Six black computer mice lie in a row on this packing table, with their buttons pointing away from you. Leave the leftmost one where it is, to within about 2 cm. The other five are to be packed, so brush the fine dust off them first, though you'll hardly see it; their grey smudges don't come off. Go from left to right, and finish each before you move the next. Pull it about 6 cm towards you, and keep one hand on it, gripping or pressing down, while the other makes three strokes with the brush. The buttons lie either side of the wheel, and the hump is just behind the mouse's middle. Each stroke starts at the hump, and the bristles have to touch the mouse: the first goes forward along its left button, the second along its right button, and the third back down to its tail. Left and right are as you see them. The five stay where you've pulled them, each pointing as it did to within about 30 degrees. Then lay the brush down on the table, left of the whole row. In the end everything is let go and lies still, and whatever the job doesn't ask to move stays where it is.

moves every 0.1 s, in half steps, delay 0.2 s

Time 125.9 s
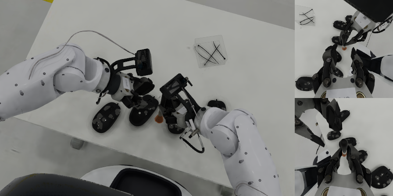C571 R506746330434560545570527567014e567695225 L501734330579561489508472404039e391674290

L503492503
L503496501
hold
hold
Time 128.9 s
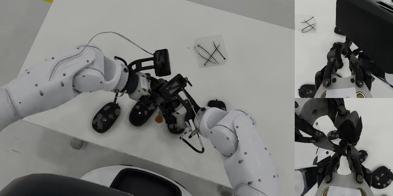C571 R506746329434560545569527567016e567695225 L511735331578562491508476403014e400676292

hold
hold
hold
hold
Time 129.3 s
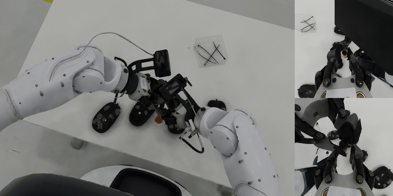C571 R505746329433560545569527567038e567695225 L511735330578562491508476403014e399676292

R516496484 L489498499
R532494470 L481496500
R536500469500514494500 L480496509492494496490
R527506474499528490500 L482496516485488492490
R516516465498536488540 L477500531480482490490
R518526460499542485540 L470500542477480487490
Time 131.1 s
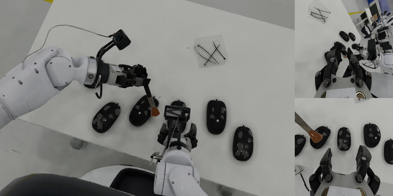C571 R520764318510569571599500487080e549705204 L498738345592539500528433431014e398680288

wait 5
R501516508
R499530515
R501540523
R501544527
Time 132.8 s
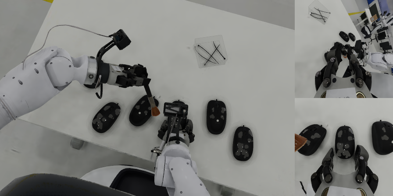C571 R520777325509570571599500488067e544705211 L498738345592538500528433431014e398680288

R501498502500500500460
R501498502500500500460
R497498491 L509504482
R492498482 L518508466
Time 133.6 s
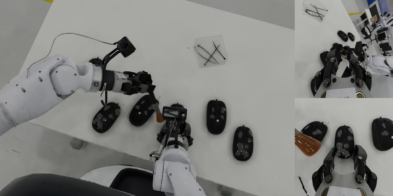C571 R519777320509570571599501487058e544706208 L502740339592538501529432432014e397682285

R485502461 L535522465
R489502472 L525518479
R495502485 L511510490
R497502492 L503506495
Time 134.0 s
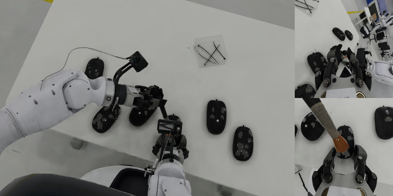C571 R515777312509570571599501488058e545706201 L510744331593538499527431433014e400685283

hold
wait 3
L501518502501504502490
L501532504501510502490
L499522517503506501490
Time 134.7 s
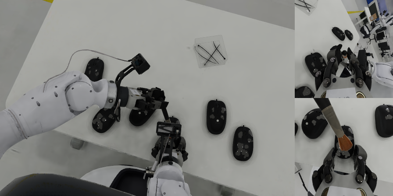C571 R515777311509570571599500488058e545706200 L511746330592538498527431433014e401686283

L496506531505498503490
L489510542506496504490
L485516551506496506490
L488524559507496508490
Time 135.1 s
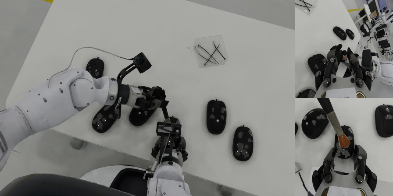C571 R515777311509570571599500488058e545706200 L511749333593538496525432431014e407686285

L492530558507496508490
L499496522502498506490
L505460484497502503490
L515458449494506496490
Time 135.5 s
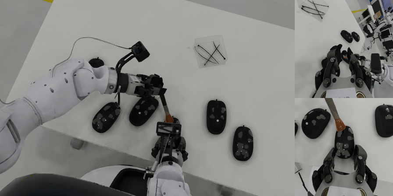C571 R515777311509570571599500488058e545706200 L510752343591541500529436429014e412685288

L515480436494504494490
L513496432492504496490
L506512460495502497490
L499526485
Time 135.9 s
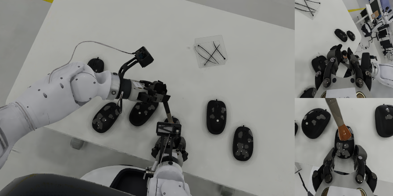C571 R515777311509569571599500488058e545706200 L513746334592540496526433431014e406685286

L503524509
L511508521503498501490
L516508537506498504490
L518512547508498506490
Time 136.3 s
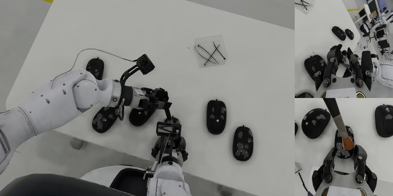C571 R515777311509570571599500488058e545706200 L514749332592538495525431432014e408687285

L515518552508496506490
L511524551506496506490
L494494521501498504490
L478462492497500503490
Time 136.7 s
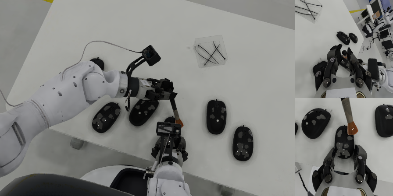C571 R515777311509570571599500488058e545706200 L518751340592539499527435429014e415686288

L470462460495504497490
L468480441494506496490
L470498442492504496490
L484514470
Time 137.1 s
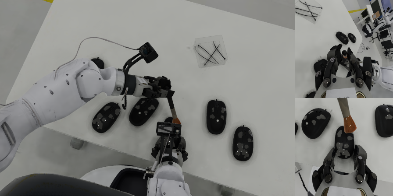C571 R515777311509570571599500488058e545706200 L514746337592540498527434430014e409685287

L494528489
L496524489494500500490
L496514480489502497490
L492518475486504496490
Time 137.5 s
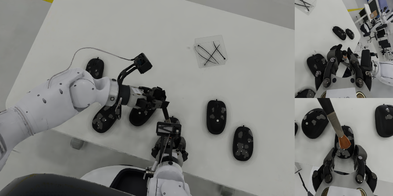C571 R515777311509570571599500488058e545706200 L511749331592538495525431432014e405686284

L491524473484504495490
L492528475484504497490
L493530479487502498490
L497482492498500501490
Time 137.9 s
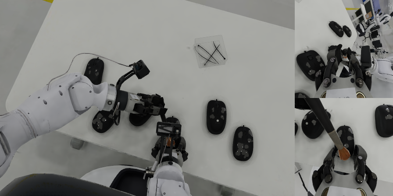C571 R515777311509570571599500488058e545706200 L510752326593534489521424439014e406688283

L501438502508498504490
L502442506509500501490
L498478501
hold
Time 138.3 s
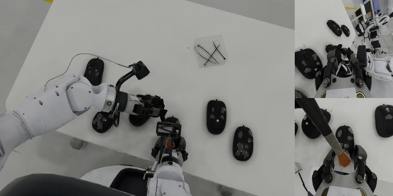C571 R515777310509570571599500488058e545706200 L510747325593535489522424439014e403687283

hold
hold
hold
R500498500500500500523 L509496516503498501490
R500496500500500500523 L519492532504494501490
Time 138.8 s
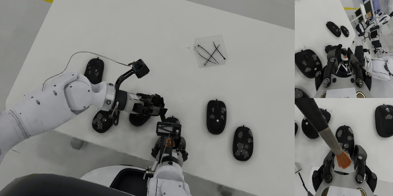C571 R515777310509570571599500488058e545706200 L510746325593535490522424439014e402686283

R501464502502500499519 L532482551509490501490
R501428508 L537478559511488503490
R525420523518500498500 L545474559513486502490
R553432531530500496500 L550476555514486504490
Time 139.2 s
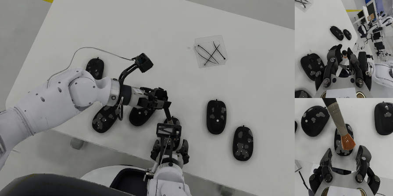C571 R515776309509571570599500487080e545706199 L513746330593537494526426437014e404686284

R597456526534500495500 L552480542516484505490
R623464526535500497500 L551480532518482504490
R634480523528502495500 L542484507513488502490
R625488521523502494500 L532490496509492501490
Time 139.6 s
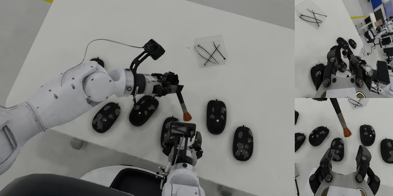C571 R527763314509555583599501489080e553704193 L523742343590541512538436433014e411686286

R596498521513502496500 L515498495
R568504521 L507498496
R532494521
R513488515
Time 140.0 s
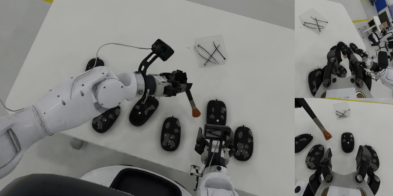C571 R548763316510545589599500488080e561701191 L527741343589542519542440432014e412687286

R501486510
R501488510
R501488510
R501490508
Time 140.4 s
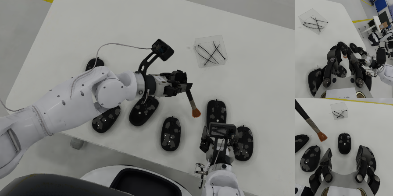C571 R551764317511545589599500488080e561701192 L528740343589541519542440432014e412687286

R499494504
R499496503
hold
hold
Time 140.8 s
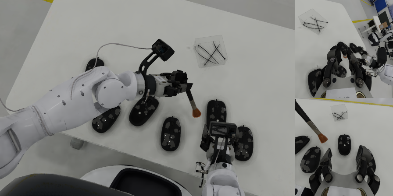C571 R551763318511544589599500488080e561701192 L528740343589541519542440432014e412687286

hold
R501514508500500500493
R501528516500498500493
R503544520
R504550524
R503544520
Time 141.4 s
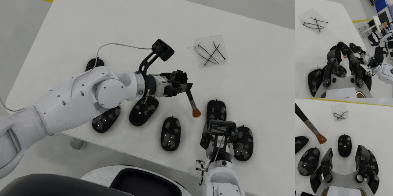C571 R551765320510543590599500489074e561702194 L528740343589541519542440432014e412687286

R501534516
R501522510
R499516504
R500508500498500501460
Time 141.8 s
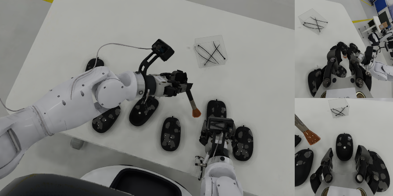C571 R552773325510543590599500489073e557703201 L528740343589541519542440432014e412687286

R499506498498500501460
R499502498500500500460
R500502500500500500460
R499504498500500500460
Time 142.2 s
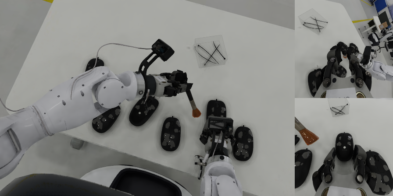C571 R552774325510544589599500489056e556704203 L528740343589541519542440432014e412687286

R499504498500500500460
R494502489 L509500482
R491502480 L518498466
R487504462 L531502447
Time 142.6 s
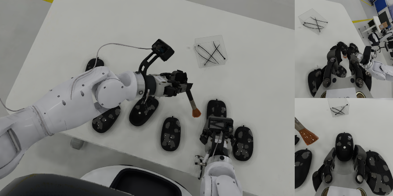C571 R552774325510543589599500489056e556704202 L528740343589541519542440432014e412687285

R485504450 L538504443
R482506445 L544508443
R482506445 L544510449
R485506456 L534510463
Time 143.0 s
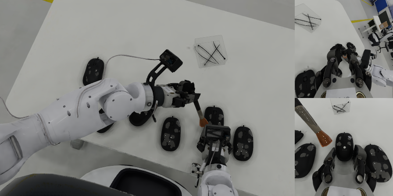C571 R549774318510543590599500489056e557703197 L534741334589542519543441432014e413689283

R489506468 L527510474
R496506482 L511508490
R499506492 L503504495
R500506494
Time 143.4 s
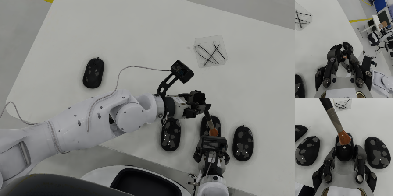C571 R546774311510543590599501489056e557703191 L541742328589541519542440431014e417691281

R500506494
R501506496
R501506496
R501504496
R501504496
R501504496
R501504496
R501504496
R501504496
R501504497
R501504497
R501504497
R501504497
R501504497
R501504497
R501504497
R501504497 L494522500497500499490
R501504497 L489542499494498500490
R501504497 L488536515494496502490
R501504497 L494514525
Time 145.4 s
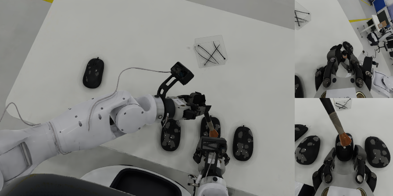C571 R546774311510543590599500489056e557703191 L540745328589541518542439432014e418691281

R501504497 L490516546
R501504497 L486524559501496504490
R501504497 L488534565502494506490
R501504497 L493538561
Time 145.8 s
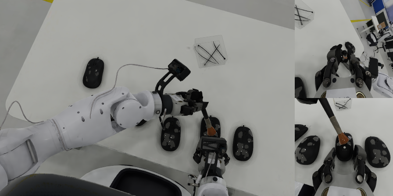C571 R546774311510543590599500489056e557703191 L539748333590540518541438433014e421691282

R501504497 L498502526
R501504497 L501466491
R501504497 L513456451499504498490
R501504497 L518472433
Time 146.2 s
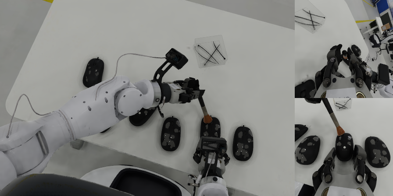C571 R546774311510543590599500489056e557703191 L538750341588543521545439434014e426689284

R501504497 L514488423
R501504497 L511492444
R501504497 L506510473
R501504497 L500528494
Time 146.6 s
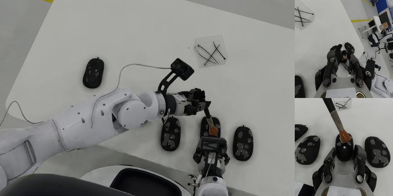C571 R546774311510543590599500489056e557703191 L541745329589542519544439434014e420691281

R501504497 L505526509
R501504497 L512512523
R501504497 L515516544
R501504497 L515522556
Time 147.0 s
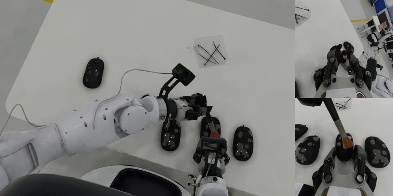C571 R546774311510543590599500489056e557703191 L542747328589541519542438434014e422692281

R501504497 L510530562501496504490
R501504497 L506536561501494504490
R501504497 L492500526
R501504497 L478464492
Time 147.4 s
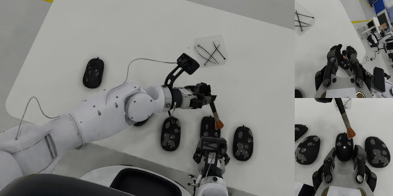C571 R546774311510543590599500489056e557703191 L546750338590540519542438434014e431689284

R501504497 L475460458499504498490
R501504497 L475474439
R501504497 L472490429
R501504497 L484496453
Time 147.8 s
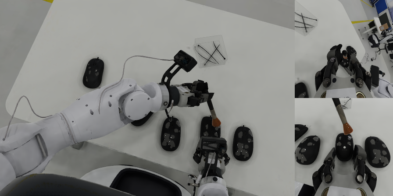C571 R546774311510543590599500489056e557703191 L543746338589542520544439434014e426689284

R501504497 L496514480
R501504497 L499528496
R501504497 L499524484
R501504497 L496510470498502501490
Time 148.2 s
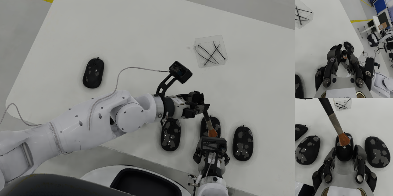C571 R546774311510543590599500489056e557703191 L540746329589541519543439434014e418692280

R501504497 L494514458
R501504497 L492520456
R501504497 L492526458
R501504497 L492530463498502501490
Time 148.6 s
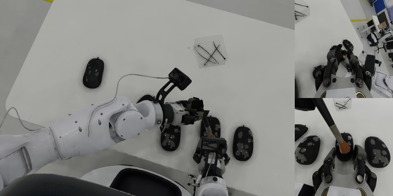C571 R546774311510543590599500489056e557703191 L540747325589541519542438434014e417693279

R501504497 L494490487
R501504497 L494450508
R501504497 L503448514
R501504497 L504476507
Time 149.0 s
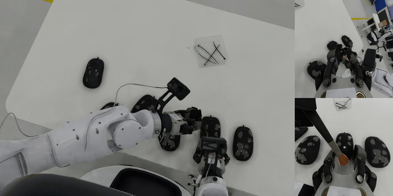C571 R546774311510543590599500489056e557703191 L538750318589542517542438434014e415694276

R501504497
R501504497
R501504497
R501504497
R501504497
R501504497
R501504497
R501504497
R501504497
R501504497
R501504497
R501502497498500501525 L504496505
R501500497498500501525 L506494511
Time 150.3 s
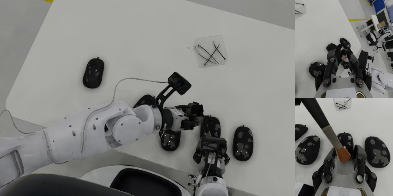C571 R546774311510543590599500489056e557703190 L539743320589541518542438434014e413693277

R499468490500500500521 L512492517
R499432490502500499505 L517490520502502499490
R509418489 L521488518
R523424486506502500500 L520490516
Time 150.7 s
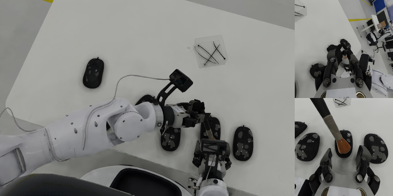C571 R546773308510546588599500489080e559701187 L540743322589541517542438434014e415693279

R555444469506504500500 L522490508502502499490
R577458453504504501500 L524492503
R590478455 L522496495502502499490
R586490467504502499500 L518500485502504499490
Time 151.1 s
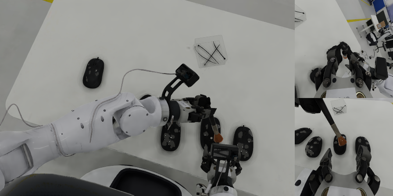C571 R551763303511545589599501488080e565697180 L543741324590541517541438433014e418692280

R567500492 L513502487
R547504509503504497500 L509502491
R523494518 L504500494
R506486517
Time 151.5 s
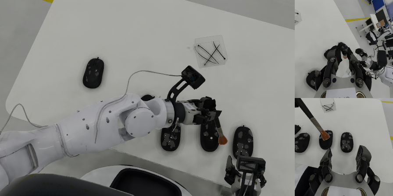C571 R568763294513546588599500485080e572691173 L547740323590540516539439431014e421692280

R499484515
R498484513
R498484513
R498486513
R499488511
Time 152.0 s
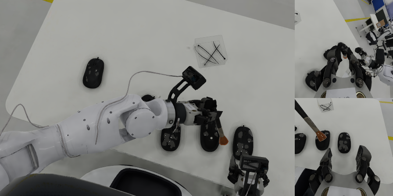C571 R570764295514546588599499484080e572691174 L547740322590540516539439431014e421692280

R500492506
R499496503
hold
hold
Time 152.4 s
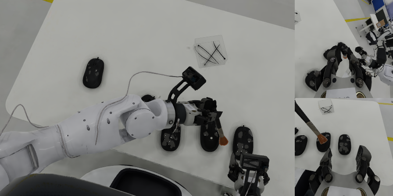C571 R570763296514544589599500484080e571691175 L547740322590540516539439431014e421692280

hold
R501514508
R504528518
R505542522
R504548526
R503542522
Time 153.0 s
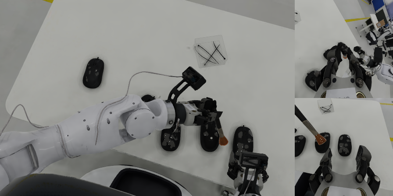C571 R571766299514544589599500484080e570693177 L547740322590540516539439431014e421692280

R504534518
R501522510
R500514506
R501508502500498500460
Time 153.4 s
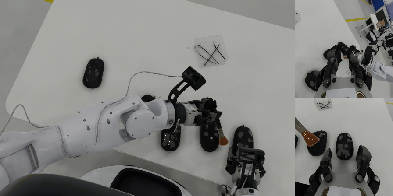C571 R571773303514544589599500484080e567697184 L547740322590540516539439431014e421692280

R500504500500500500460
R501504497498500501460
R501502497498500501460
R501502497498500501460
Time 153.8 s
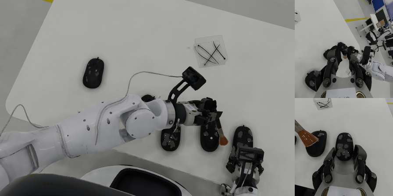C571 R571774304514543589599500485057e566698185 L547740322590540516539439431014e421692280

R501502497500500500460
R498504488 L509500484
R492504477 L519500468
R485504463 L532500449
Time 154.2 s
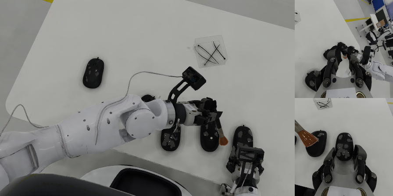C571 R571774303514543589599500485057e567697184 L548740322590540516539439431014e421692280

R484504451 L538504443
R482506445 L543508446
R482506445 L543512452
R485506456 L532514470
